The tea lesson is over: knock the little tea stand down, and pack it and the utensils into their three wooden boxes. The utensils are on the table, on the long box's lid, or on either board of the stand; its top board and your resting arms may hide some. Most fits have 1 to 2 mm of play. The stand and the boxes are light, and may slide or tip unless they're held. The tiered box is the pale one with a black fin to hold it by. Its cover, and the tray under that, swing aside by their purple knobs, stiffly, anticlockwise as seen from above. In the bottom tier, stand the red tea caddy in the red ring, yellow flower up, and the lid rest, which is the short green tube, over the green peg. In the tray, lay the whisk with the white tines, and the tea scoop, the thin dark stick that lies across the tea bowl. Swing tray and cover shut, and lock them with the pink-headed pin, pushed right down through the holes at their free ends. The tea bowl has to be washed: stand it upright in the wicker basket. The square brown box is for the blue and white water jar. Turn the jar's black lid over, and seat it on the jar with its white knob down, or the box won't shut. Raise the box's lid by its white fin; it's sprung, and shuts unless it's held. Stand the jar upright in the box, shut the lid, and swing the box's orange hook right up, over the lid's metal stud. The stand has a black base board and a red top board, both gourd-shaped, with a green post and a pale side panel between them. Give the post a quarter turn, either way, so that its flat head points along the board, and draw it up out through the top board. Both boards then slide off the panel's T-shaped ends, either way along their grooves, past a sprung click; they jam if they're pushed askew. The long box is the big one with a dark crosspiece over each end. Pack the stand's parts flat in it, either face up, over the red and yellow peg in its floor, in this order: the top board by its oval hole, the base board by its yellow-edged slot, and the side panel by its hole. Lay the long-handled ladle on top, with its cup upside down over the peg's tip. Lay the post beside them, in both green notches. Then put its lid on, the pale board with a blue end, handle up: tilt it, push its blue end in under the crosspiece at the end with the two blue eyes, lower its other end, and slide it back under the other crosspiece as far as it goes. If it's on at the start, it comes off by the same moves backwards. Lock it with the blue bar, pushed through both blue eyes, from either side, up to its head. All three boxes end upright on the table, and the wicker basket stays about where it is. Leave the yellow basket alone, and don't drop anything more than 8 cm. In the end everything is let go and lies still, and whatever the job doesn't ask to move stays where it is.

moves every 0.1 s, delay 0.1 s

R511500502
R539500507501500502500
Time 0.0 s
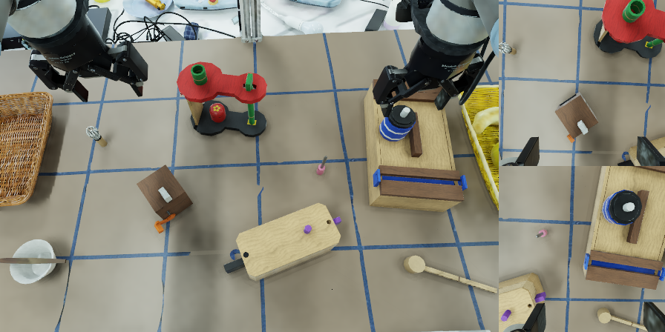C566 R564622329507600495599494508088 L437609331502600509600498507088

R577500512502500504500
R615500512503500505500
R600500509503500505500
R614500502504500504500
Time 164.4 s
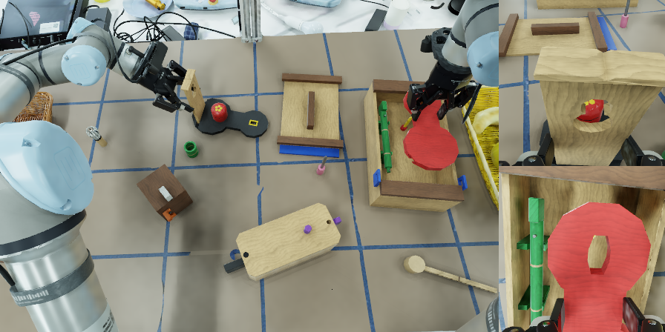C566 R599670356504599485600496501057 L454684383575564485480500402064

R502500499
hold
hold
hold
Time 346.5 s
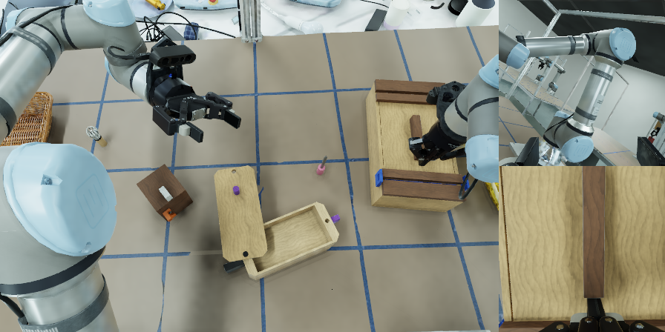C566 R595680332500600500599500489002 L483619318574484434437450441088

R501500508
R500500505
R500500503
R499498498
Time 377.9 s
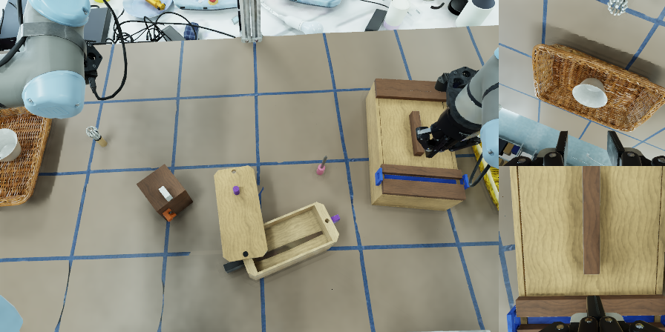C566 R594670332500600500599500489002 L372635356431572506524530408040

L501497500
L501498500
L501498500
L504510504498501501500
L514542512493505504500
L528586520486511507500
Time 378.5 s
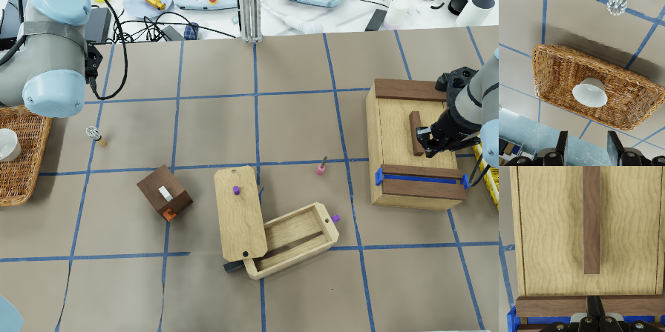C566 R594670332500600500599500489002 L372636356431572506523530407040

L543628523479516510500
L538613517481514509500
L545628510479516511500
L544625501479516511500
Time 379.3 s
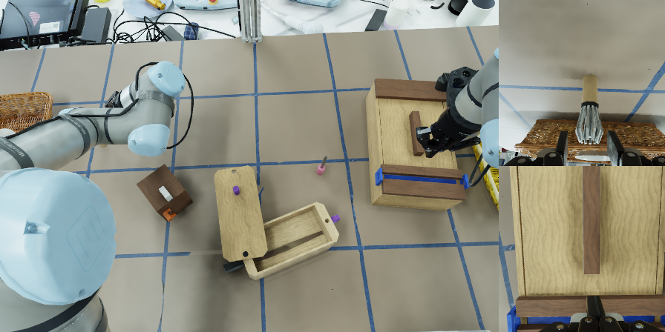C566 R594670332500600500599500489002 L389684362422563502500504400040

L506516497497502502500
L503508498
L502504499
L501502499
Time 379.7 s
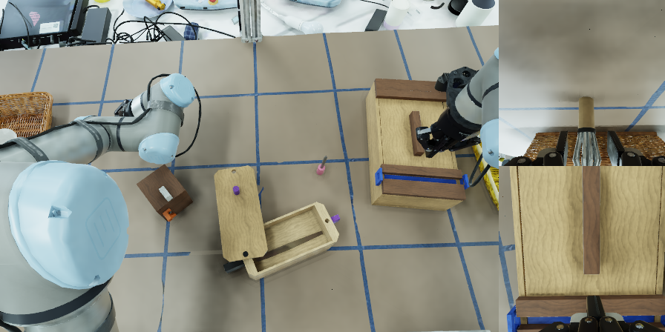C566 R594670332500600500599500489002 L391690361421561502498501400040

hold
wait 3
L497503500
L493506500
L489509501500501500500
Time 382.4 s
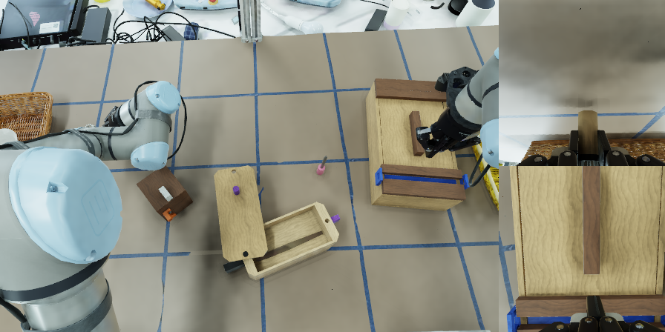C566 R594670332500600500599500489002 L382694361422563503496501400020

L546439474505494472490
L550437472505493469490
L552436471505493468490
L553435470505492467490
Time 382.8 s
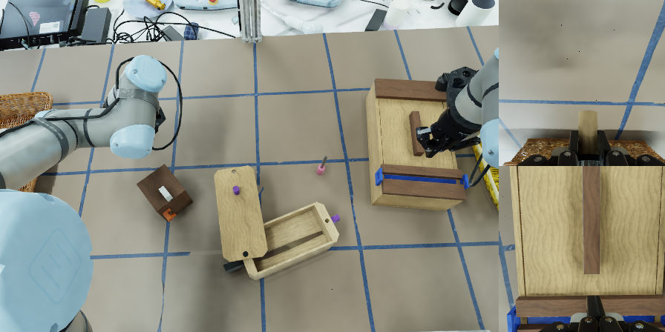C566 R594670332500600500599500489002 L393680356437578503502505400020

L554435470505492467490
L554434470505492466490
L555433471506492466490
L555432471506492466490
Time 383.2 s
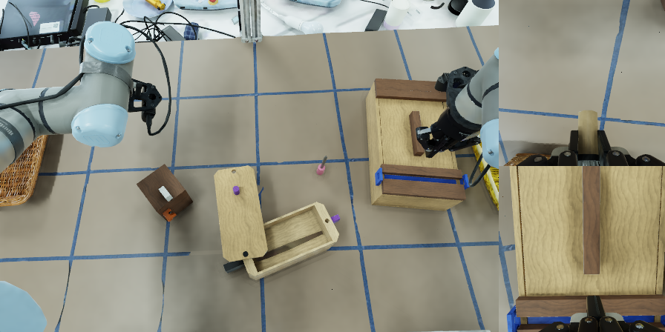C566 R594670332500600500599500489002 L406665349461592503510507401020

L555432471506492467490
L541448478505494475490
L528463485503496483490
L516478492502498490490
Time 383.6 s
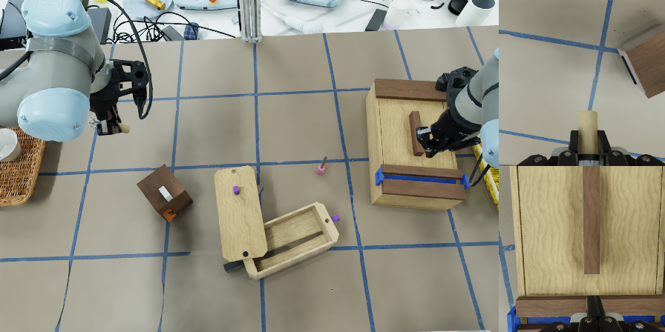C566 R594670332500600500599500489002 L418651343486599505518508402020

L507488496501499495490
L503494498
L501496499
L500497500
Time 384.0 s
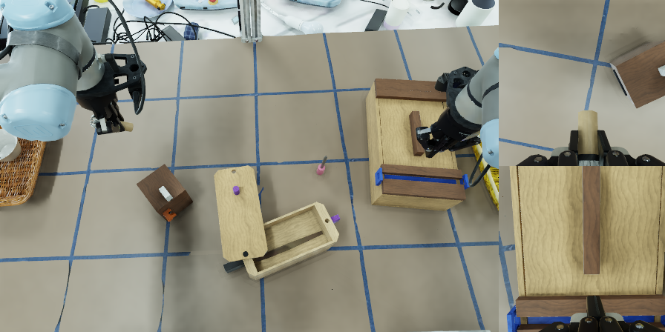C566 R594670332500600500599500489002 L421647341492599506520508402020

L500498500
L500498500
L505500501501500499490
L521505501503499497490
L545514500506497494490
L574523496509496490490
L603531489511494485490
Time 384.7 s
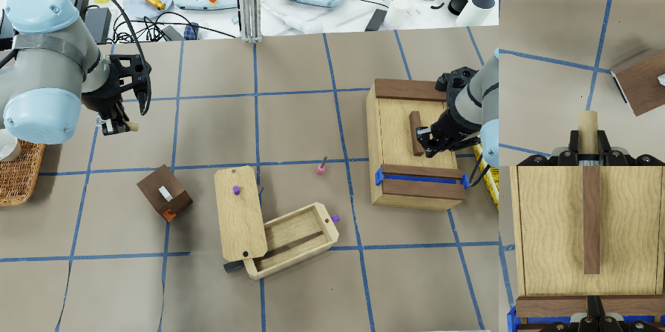C566 R594670332500600500599500489002 L426648341494599508521509403020

L628536478512494481490
L605529479510495484490
L617530466509495480490
L626529450508495477490
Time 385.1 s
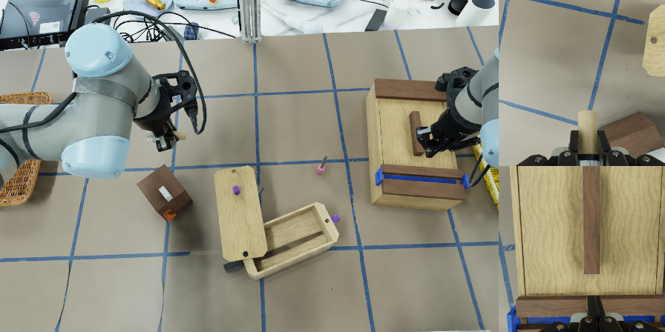C566 R594670332500600500599500489002 L452656338506598518527515405020

L601522457506496481490
L611522441504496478490
L614520426502497476490
L590515438501498480490
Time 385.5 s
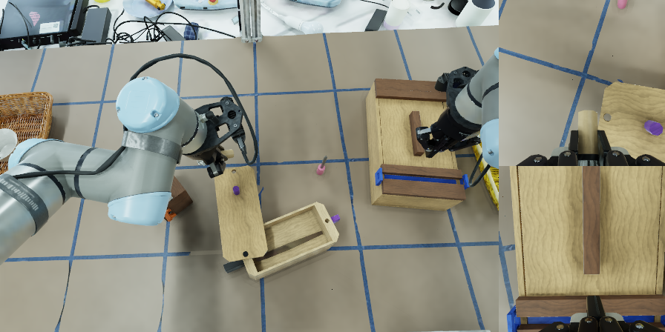C566 R594670332500600500599500489002 L479663328522595524533515407020

L592514425499499478490
L587511418498500478490
L582509412496500478490
L571506416496501481490
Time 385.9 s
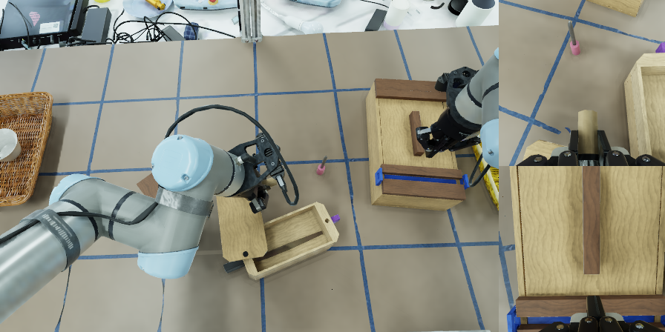C566 R594670332500600500599500489002 L502667310539589524537509407020

L553504432496501485490
L534502453497501490490
L519500472498500494490
L510499485499500497490
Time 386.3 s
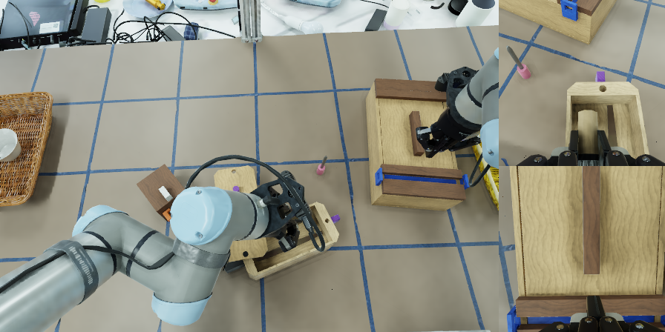C566 R594670332500600500599500489002 L516669294550584521537501407020

L505499493
L502499497
L501499498
hold
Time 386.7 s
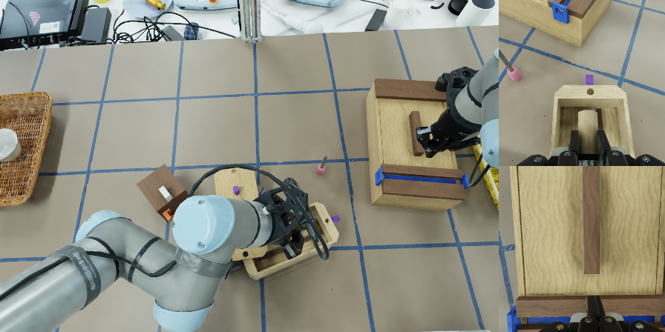C566 R594670332500600500599500489002 L518669291552583520537500407020

hold
L500505500
L500510500
L500516500501499499490
L500516500
L500519500
L499520500
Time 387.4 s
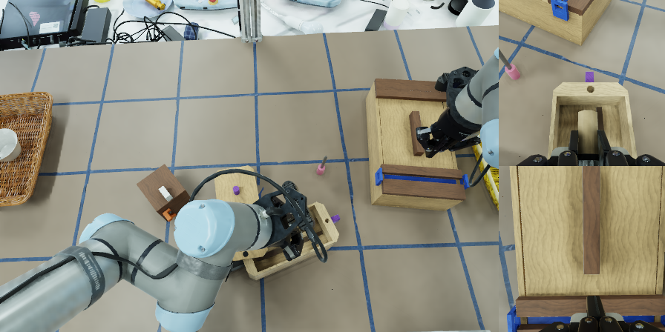C566 R594670332500600500599500489002 L518672291552583521538500407020

L499522500
L499519500
L500520500
L500521500
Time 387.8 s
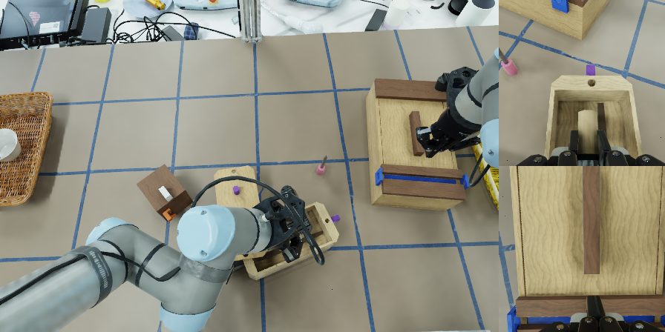C566 R594670332500600500599500489002 L518676291552583521538500407020

L500522501
L500519500
L499514500
L499508500
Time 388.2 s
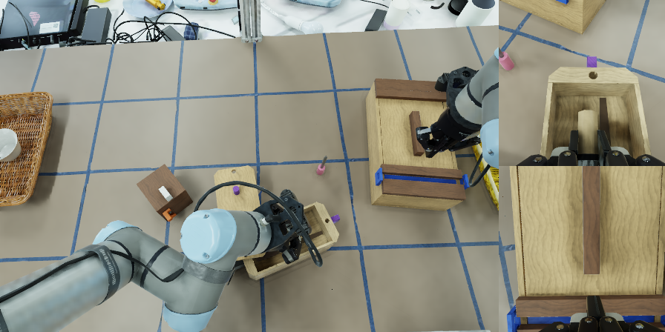C566 R594670332500600500599500489002 L518681291552583521538500407020

L499505500
L499502501
L500501501500500500514
L500501501500500500509
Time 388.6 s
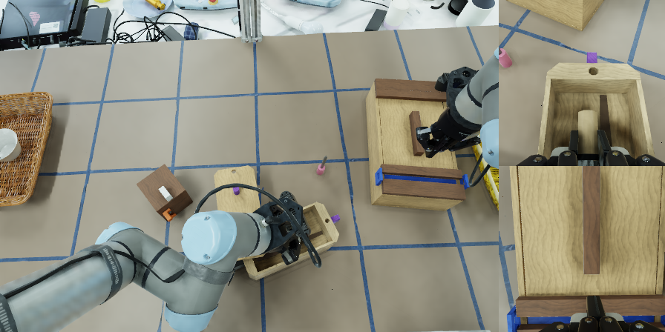C566 R594670332500600500599500489002 L518683291552583521538500407020

L500501501500500500509
L500500501500500500509
L495492499
L489483497
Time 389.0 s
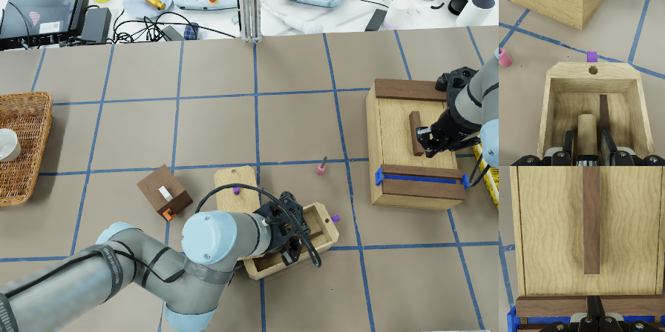C566 R594670332500600500599500489002 L518683291552583521538500407029

L484475495
L481470493
L470459488499500502507
L461450483498500504507
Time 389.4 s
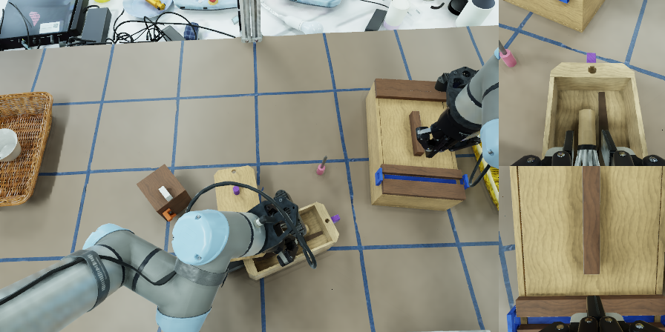C566 R594670332500600500599500489002 L515678290552583521538500407029

L452442479497501506507
L447437476497501508506
L444434474497501508500
L443433474497501509500
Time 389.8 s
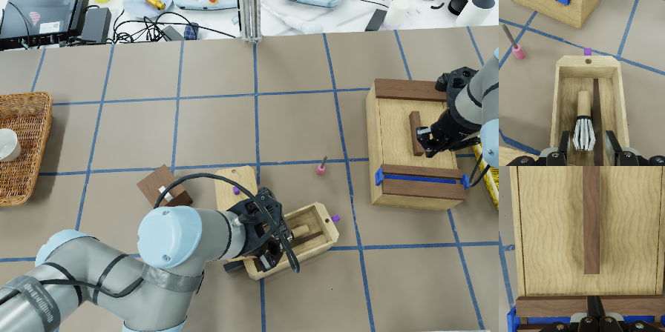C566 R594670332500600500599500489002 L505665285548585519537500407036

L456448480498500507500
L470464486498500505500
L482479492
L491489496
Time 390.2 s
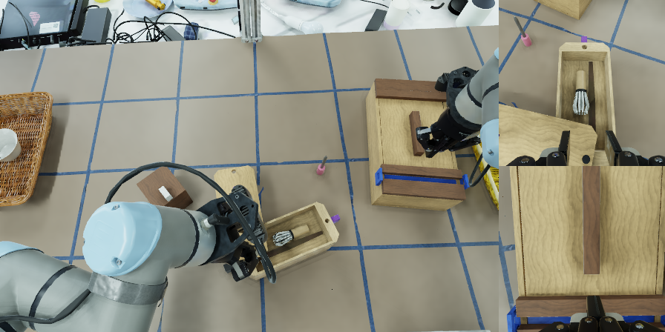C566 R594670332500600500599500489002 L494652280543589517537500407036

L496495499
L498497500
L499498500
hold
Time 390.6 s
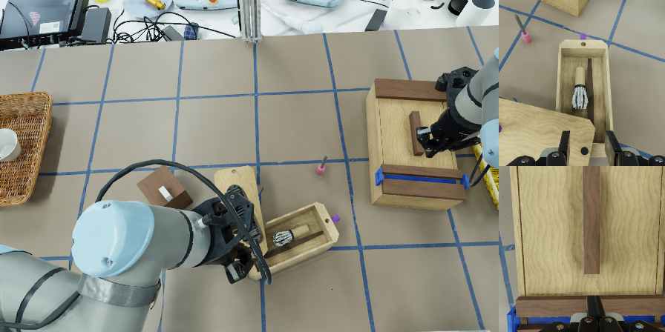C566 R594670332500600500599500489002 L492650279542589516537499407036

hold
L492507504
L472526512
L446552518500500501500
L423574519
L410587514
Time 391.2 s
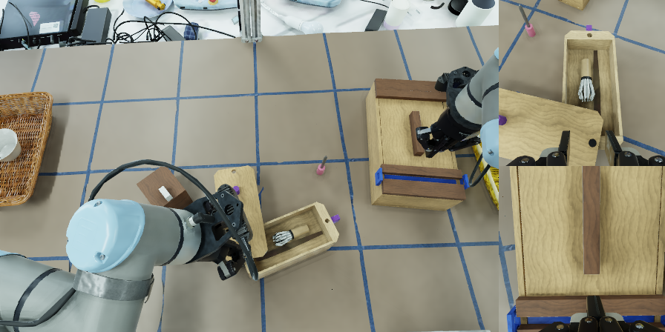C566 R594670332500600500599500489002 L486655281542589517537500407036

L427570508
L434564500500500499500
L450549496
L466534496
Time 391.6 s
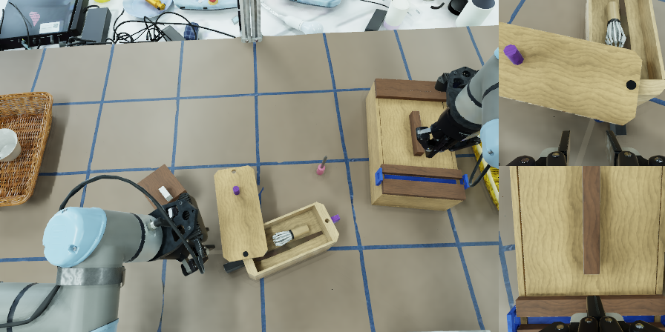C566 R594670332500600500599500489002 L467674284541590516537500407036

L479521497
L489511498
L495506499
L497503499
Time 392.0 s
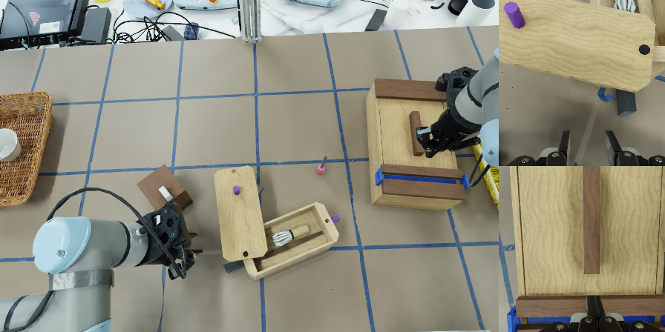C566 R594670332500600500599500489002 L461680283542589516537500407036

L499502500
hold
L504504497
L514512490
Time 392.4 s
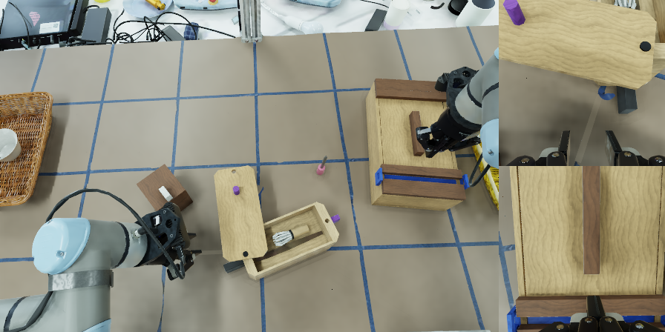C566 R594670332500600500599500489002 L460680283542589516537500407036

L526522479
L536530468
L540532461
L535527463
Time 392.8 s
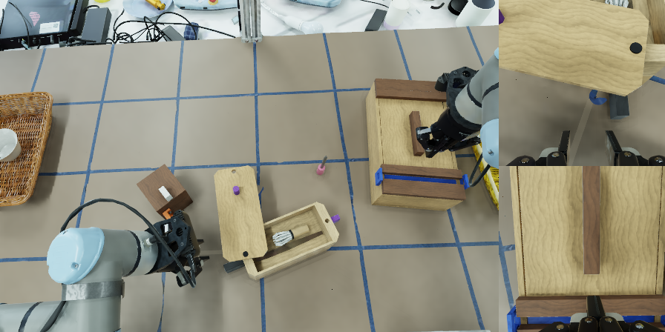C566 R594670332500600500599500489002 L466685279542589517537500407036

L525519472
L515511482
L508506490
L503503495
